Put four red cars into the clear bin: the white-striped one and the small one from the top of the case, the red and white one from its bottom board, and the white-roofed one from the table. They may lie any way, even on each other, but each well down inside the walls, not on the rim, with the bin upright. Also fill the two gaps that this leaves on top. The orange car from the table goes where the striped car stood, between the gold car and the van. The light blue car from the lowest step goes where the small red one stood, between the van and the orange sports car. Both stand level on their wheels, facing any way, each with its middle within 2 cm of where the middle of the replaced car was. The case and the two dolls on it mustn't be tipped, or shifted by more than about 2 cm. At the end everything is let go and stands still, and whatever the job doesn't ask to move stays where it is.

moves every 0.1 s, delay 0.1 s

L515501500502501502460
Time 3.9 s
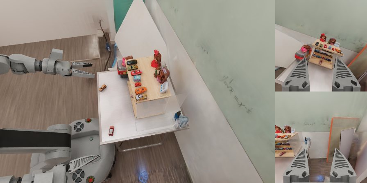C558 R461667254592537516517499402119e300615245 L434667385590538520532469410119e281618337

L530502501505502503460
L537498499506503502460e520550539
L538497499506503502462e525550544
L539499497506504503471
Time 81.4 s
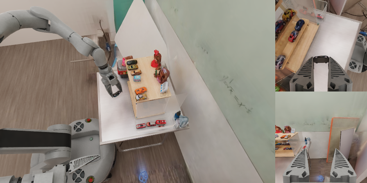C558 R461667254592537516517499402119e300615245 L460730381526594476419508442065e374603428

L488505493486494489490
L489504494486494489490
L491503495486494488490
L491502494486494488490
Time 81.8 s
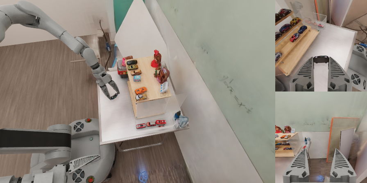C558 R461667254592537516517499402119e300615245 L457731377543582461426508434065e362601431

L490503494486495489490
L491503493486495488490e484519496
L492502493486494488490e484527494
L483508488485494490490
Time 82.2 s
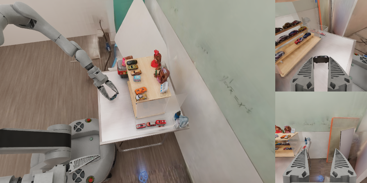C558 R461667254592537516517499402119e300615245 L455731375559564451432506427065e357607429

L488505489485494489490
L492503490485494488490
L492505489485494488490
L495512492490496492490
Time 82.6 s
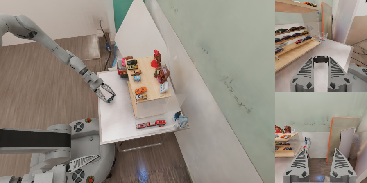C558 R461667254592537516517499402119e300615245 L451732372571543445439501421065e354621424

L498517494495498496490
L501517497498499498490
L502516498
L503508498
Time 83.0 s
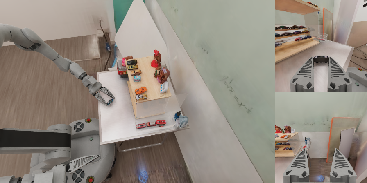C558 R461667254592537516517499402119e300615245 L449740371573540445440500420065e354632418

L503501498
L500500499500500499519
L500500500500500499519
L500499499500500500515
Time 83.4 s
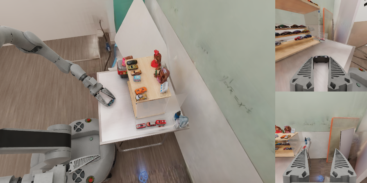C558 R461667254592537516517499402119e300615245 L450741371574539445440500420080e355635416

L500498499
Le496502499
hold
L498503499
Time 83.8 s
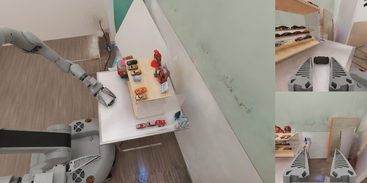C558 R461667254592537516517499402119e300615245 L450740371574538445440500420082e354633417

L497487499
L496472500
L493466501
L493465501
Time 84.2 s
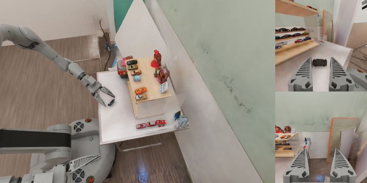C558 R461667254592537516517499402119e300615245 L449732370574538444440500420082e351628421

L496479501
L499493502
L502498502
L502498501
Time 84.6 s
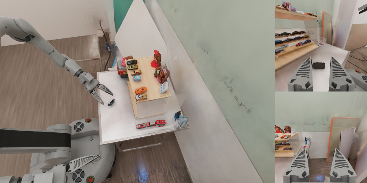C558 R461667254592537516517499402119e300615245 L447727370573539444440500420082e350621424

L502498501
L503498501
L502498500
hold
hold
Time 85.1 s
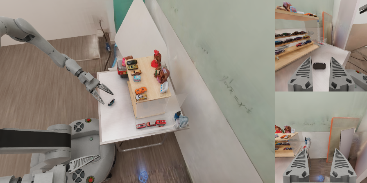C558 R461667254592537516517499402119e300615245 L448727370574539445440500420082e350620425

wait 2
L501502500504500506500
L502503500509500512500
L503502501512500515500
L502502501512501515500
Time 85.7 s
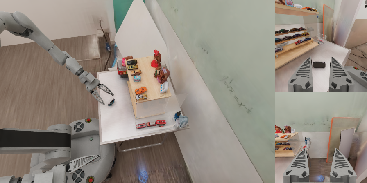C558 R461667254592537516517499402119e300615245 L448728369568554449441499420082e351611428

L502501501512501515500
L504501501512500515500
L504501500512500515500
L504501500512501514500
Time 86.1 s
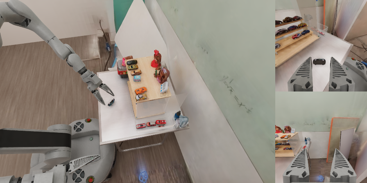C558 R461667254592537516517499402119e300615245 L448730370553575460441499420082e355601430

L506500500511501514500e506514498
L507499498511500514500e510528496
L496507493510500517500
L502502493510501515500
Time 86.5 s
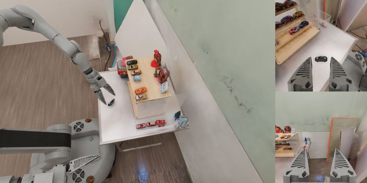C558 R461667254592537516517499402119e300615245 L448732371534590474440499420082e361607428

L511497494511500513500
L511498496511500514500
L511497494510501514500
L512496495510501513500
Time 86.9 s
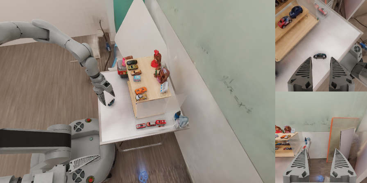C558 R461667254592537516517499402119e300615245 L444735367510599487439496421082e381615421

L527489508513500510500e588453473
L531488510514500510500e584454460
L532488507513500510500
L532489500512500510500
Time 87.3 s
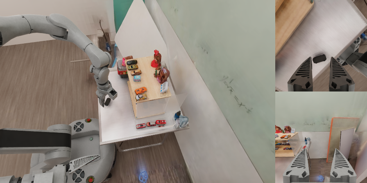C558 R461667254592537516517499402119e300615245 L447735370490599504440497420082e410603405

L520493498512501512500
L520493496512501512500
L518493495507501505500
L518492493502501499500
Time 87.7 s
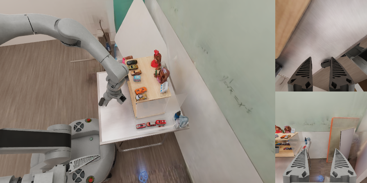C558 R461667254592537516517499402119e300615245 L451734370474595518440499420082e428595381

L505498499
L503500501
L502500502
L502500502
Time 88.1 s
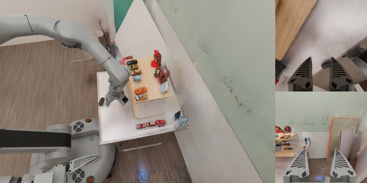C558 R461667254592537516517499402119e300615245 L451734369474595518440498420082e430594376

L502500501
hold
hold
hold
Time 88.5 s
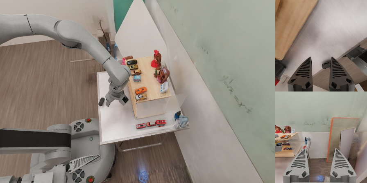C558 R461667254592537516517499402119e300615245 L452734369474595518440499420082e429593380

hold
L492493502499495497500
L484487503498490494500
L477485508497486493500e479480560
L477486510497484492500e475475558
L485491509497486492500
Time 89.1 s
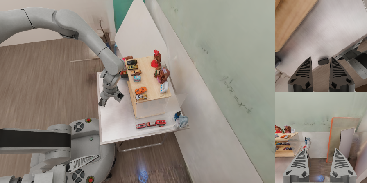C558 R461667254592537516517499402119e300615245 L443729370479597511454500411082e423590394

L486498505497489494500
L484502503498490495500
L491501502499494497500
L493501501498496498500
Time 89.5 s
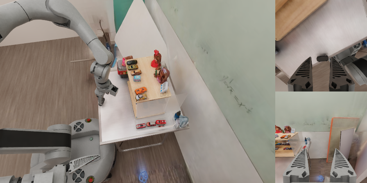C558 R461667254592537516517499402119e300615245 L438729372485599506465501406082e415586407

L493502500498496498500
L492503501499495498500e493496508
L493503501500496499500e495496505
L498500498499497498500
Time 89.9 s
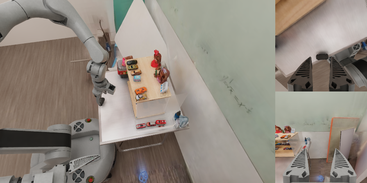C558 R461667254592537516517499402119e300615245 L435730373487599505469500405082e412586411

L497501499499497498500
L496502500499497498500
L496502500499497498500
L497501500
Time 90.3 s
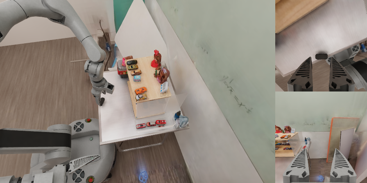C558 R461667254592537516517499402119e300615245 L434731372489599503473499404082e410586413

L498501501e501496499
Le503496498
L504498498
L503499498
